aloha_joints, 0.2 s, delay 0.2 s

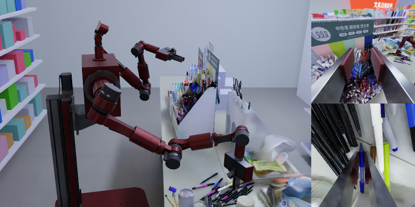R joints 150 -79 -69 -47 -14 107 143, 628 -498 18, -2 -1 -100, -23 97 -1, 9. L joints -134 -87 115 -146 -23 103 -20, 553 244 478, 78 -57 -24, -59 -81 0, 30. Torso joints 566. Base. Camera -37 -1800 958, 19 92 -34, 98 -20 0
[-2.335, -1.527, 1.999, -2.542, -0.407, 1.798, -0.348, 0.32, 2.615, -1.381, -1.206, -0.816, -0.247, 1.860, 2.490, 0.09, 0.566, 0.000, 0.000, 0.000]

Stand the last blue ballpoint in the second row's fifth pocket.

[-2.335, -1.527, 1.999, -2.542, -0.407, 1.798, -0.348, 0.32, 2.766, -1.355, -1.304, -0.703, -0.382, 2.141, 2.462, 0.03, 0.566, 0.000, 0.000, 0.000]
